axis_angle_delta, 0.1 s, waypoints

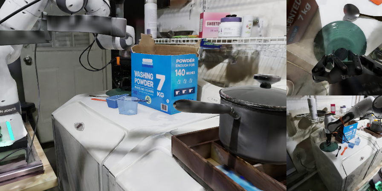R 620 145 29, -4 0 -100, -67 74 2, 55. Camera -10 -1000 307, 53 81 -24, 84 -55 0

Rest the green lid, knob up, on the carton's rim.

position: 0.3 0.1 -0.2; rotation: -0.19 -0.83 -0.53 2.2; gripper: 1.5
